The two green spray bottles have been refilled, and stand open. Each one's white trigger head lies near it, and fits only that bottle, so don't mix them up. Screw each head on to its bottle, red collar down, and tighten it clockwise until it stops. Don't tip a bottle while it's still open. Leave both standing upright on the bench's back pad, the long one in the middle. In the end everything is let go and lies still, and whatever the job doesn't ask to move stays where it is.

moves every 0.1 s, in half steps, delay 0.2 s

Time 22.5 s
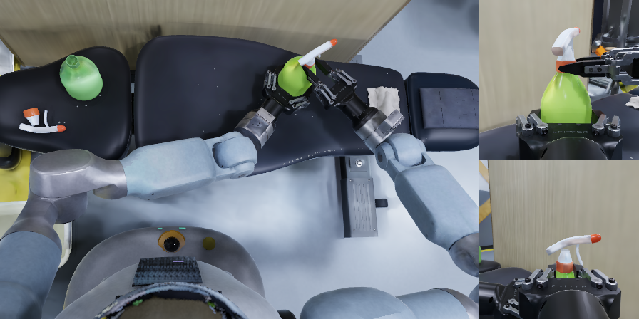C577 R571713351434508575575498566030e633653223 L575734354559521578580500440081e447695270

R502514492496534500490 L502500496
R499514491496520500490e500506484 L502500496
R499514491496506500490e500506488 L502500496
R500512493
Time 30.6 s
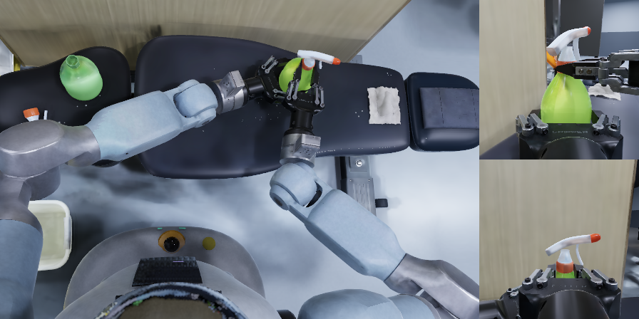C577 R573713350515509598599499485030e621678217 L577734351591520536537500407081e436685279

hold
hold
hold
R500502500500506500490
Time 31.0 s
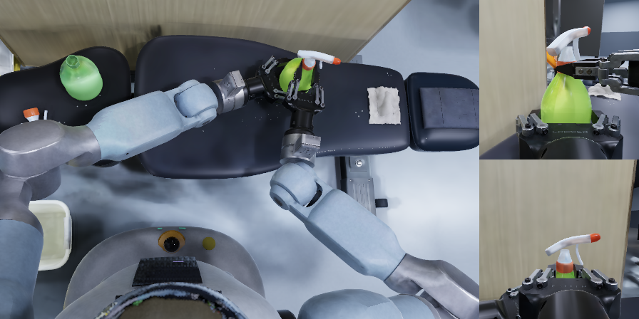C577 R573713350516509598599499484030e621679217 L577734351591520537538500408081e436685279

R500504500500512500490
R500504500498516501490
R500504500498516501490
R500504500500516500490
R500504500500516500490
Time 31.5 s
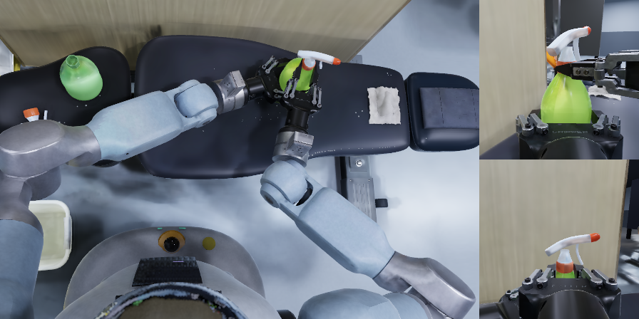C577 R573713350524509597597499476031e617683218 L577734351590521537538500408081e436685279

R498504501500510500490
Re488514496
hold
hold
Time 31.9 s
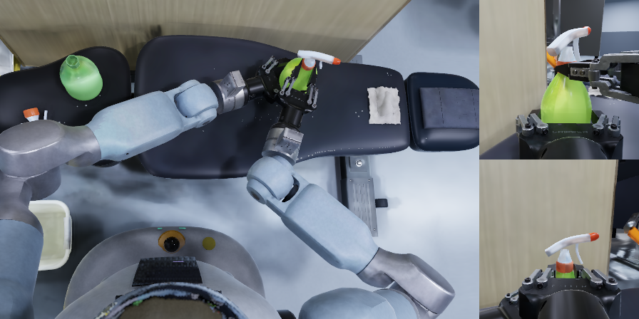C577 R573713350533509594595499467031e612689219 L577734351590521537538500408081e436685279

hold
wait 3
R500504500 L498500504500484500490
L496500505500468500490
R500500500 L500500500500500500490
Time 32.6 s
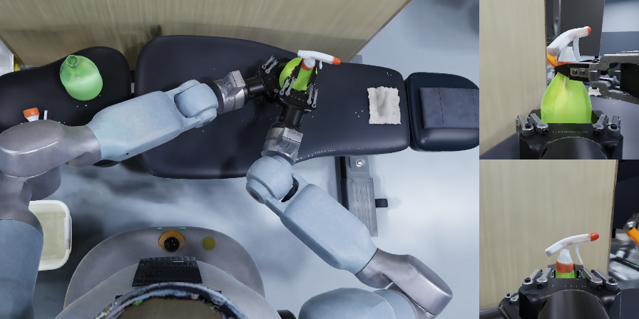C577 R573713350533509594595499467031e612690219 L577734351590521539540500408081e436685279

R500500500 L500500500500500500490
L497502507501492502490
R501500502 L501500497499494498490
hold
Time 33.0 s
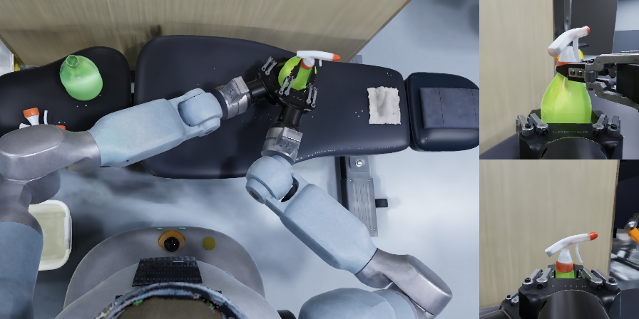C577 R573713350532509594595499468030e612690219 L576734353586521547548502412081e436686277

hold
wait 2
R503500501502500499514 L501500497500500500525
R503500501502500499509 L501500497500500500525
R503500501500500500507 L501500497500500500522
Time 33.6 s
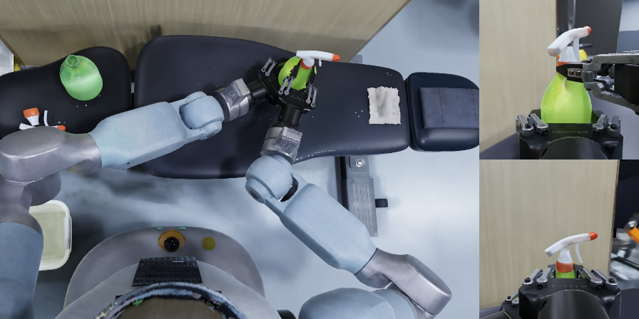C577 R572713350532509594595499468030e611690219 L576734353585520548549501413081e436687277

R499494503 L502502499500500500507
R499492503
R499492503
R498494501
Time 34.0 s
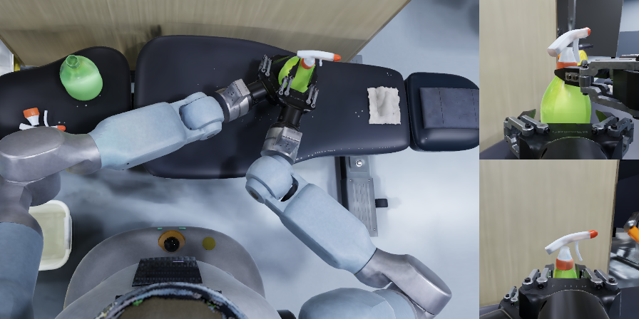C577 R573714350533510594595499467038e611690219 L576734353585520548549501413104e436687277

R500496500
L475494485
L450488472
L438486463498502501500
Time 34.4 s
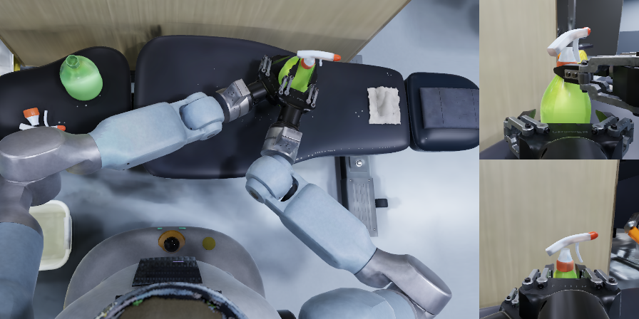C577 R573713350532509594595499468038e611690219 L575733352585520549549501413104e434687277

L445482459497506502500
L443482464495510508500
L441480468496516512500e429476491
R490498480 L438478475495520515491e431466495
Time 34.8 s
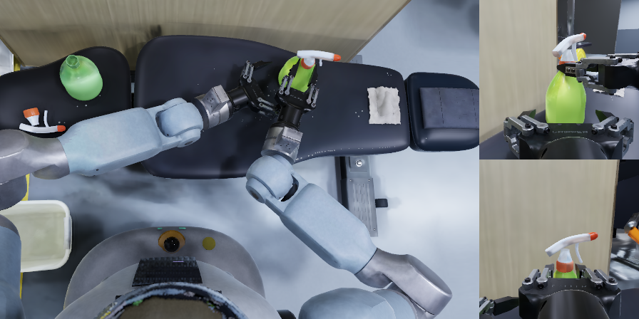C577 R573713350532509594595499468038e612690219 L563732346585523546548500412104e421685275

R479498461500496500500e495506465 L436478480491520517491
R465504458498492501500e497504460 L434478484494522520488
R461506463498490501500 L436480483495524519493
R451504473498486501510 L432486485496524521490
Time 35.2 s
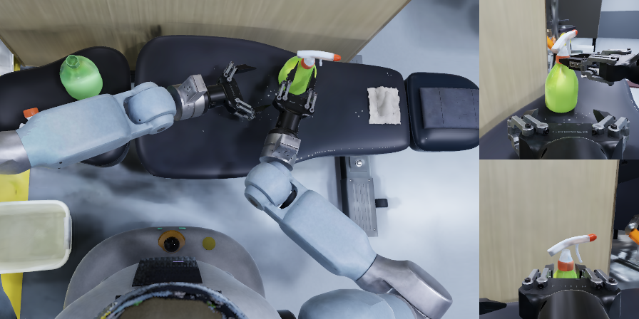C577 R570712346531508595595499469038e612690216 L550730340588536532534500406096e407677274

R447508478498482501510 L431488486495522522493
R444508485498480501513 L432486488497522523490e467456504
R441510487497480499508 L432486485497524523494e473460502
R440510490497478499511e499500487 L432484488498522520491
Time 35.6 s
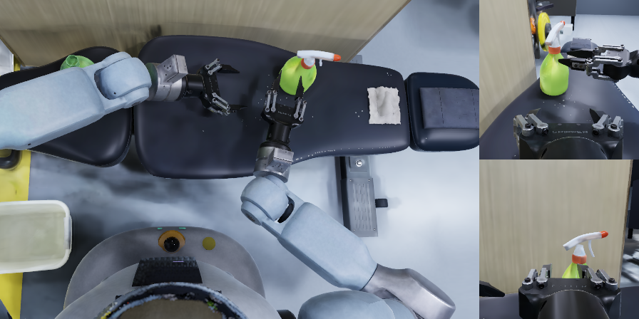C577 R561713341520509598598499480047e613689212 L536729336585551515517500402084e399665277

R441510491497478499508e499502487 L429484494501522521494
R445510491497482499511 L428492492500522523490
R442510493498482501508 L428490492503522524493
R438512493498480501511 L428490492503520524491
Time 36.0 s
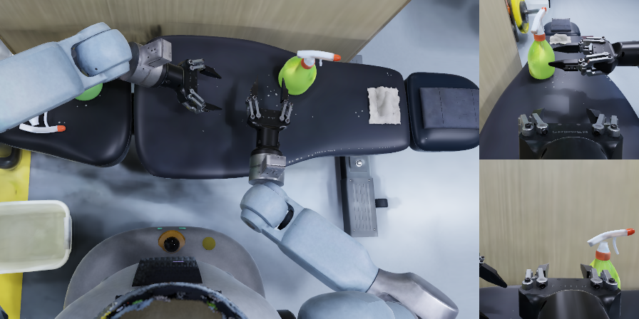C577 R549714340505510599600498495059e613688211 L522727331577563500500500400075e394656278

R441510496497480499508 L428490492502520522494e488464503
R443512495497480499511 L429490491504522521491e491468501
R444512496497480499508e495506499 L430488493505520520493
R445512494497482499511e492510498 L429486491506522522490
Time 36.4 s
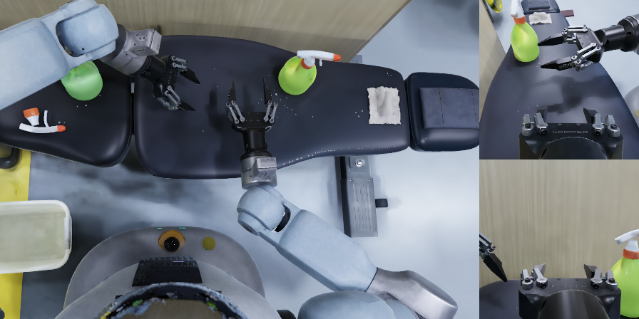C577 R536716338491512599600499510071e613688212 L508726328565575488483500401064e392647279

R447514494497484499508 L430486489506524522493
R442514493497482499511 L432486488508522521491
R443512495497480499508 L432488488510522520494e486472492
R442512493497480499511 L431488483510524520491e485474490
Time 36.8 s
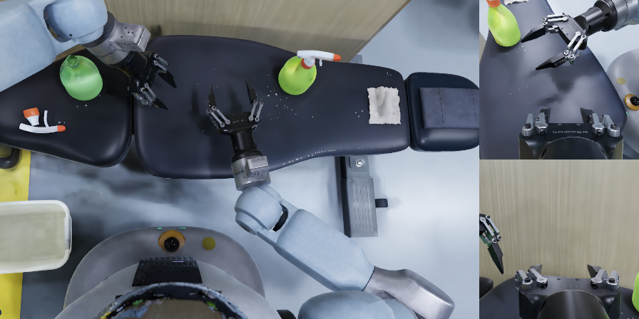C577 R525718337477513596597499523083e612689213 L493724326550585483467500405053e390639280

R445514494499482498508e487512506 L434484484509524518494
R444516492499482498511e486516504 L432484485510522520494
R445514494497482499508 L432488485511522519500
R445514494496482498507 L434488484513524518500
